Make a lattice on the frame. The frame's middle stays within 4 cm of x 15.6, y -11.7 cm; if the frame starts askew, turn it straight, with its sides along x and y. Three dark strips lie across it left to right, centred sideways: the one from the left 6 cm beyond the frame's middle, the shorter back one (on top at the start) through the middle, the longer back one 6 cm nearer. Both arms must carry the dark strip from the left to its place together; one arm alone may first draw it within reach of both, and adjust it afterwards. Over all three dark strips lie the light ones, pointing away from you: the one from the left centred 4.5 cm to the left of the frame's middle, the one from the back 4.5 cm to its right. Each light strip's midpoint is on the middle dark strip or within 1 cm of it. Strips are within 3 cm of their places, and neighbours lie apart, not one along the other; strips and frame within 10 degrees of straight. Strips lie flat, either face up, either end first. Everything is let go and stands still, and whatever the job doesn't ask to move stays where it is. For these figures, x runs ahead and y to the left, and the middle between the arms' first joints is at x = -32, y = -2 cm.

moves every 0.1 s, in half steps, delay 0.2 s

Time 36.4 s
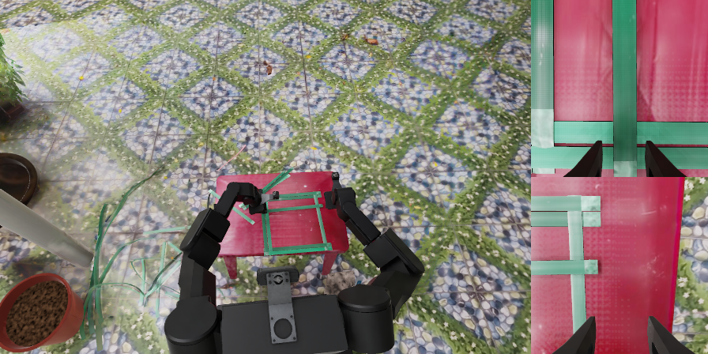C558 R563789395496594534600501509033e612751318 L493807396538593503509500400027e432746336

R503492504
R502496501
R504500500
hold
hold
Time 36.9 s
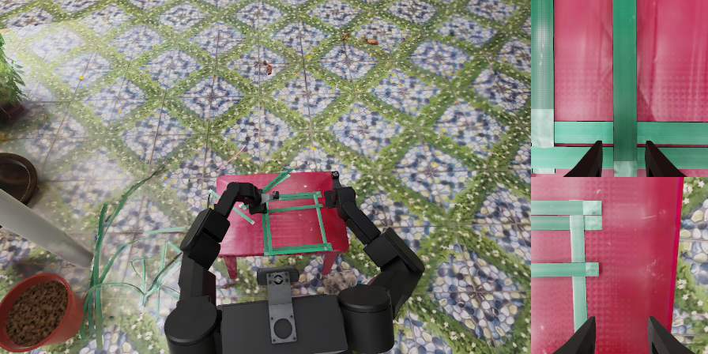C558 R563788396497594535600500509033e612750319 L493807396538593503509500400027e432746336

hold
hold
L500490500
L500480500
L498466503502496497500
L492456507503492495500
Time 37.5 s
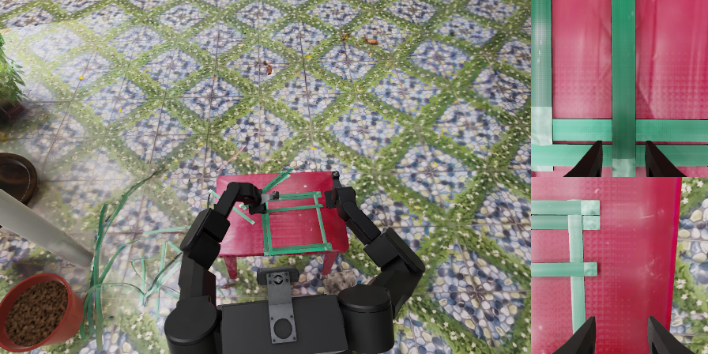C558 R564788396497594535600500509033e612750319 L492807395536593502509499400027e432747335

L452468524507458483511
L412488535510426474511
L385514521509418471516
L394522514513420473511
L443508507512452482507
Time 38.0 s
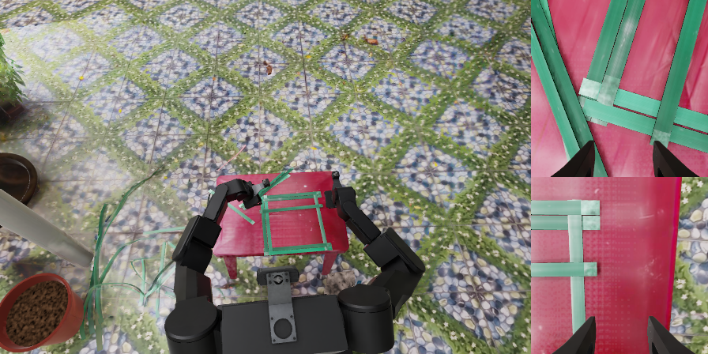C558 R564788396497594535600500509033e612750319 L483799403543588523544502410039e424752328

L481500496508484490500
L491502500504494497500
L491504500
L493506496
L494506494
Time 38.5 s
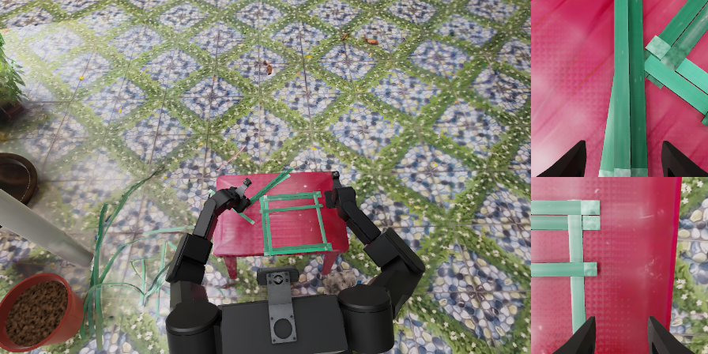C558 R564788396497594535600500509033e612750319 L472802405542581541569501427047e418762316

L494506494
L494506494
L494506494
L496506495
L497502498
hold
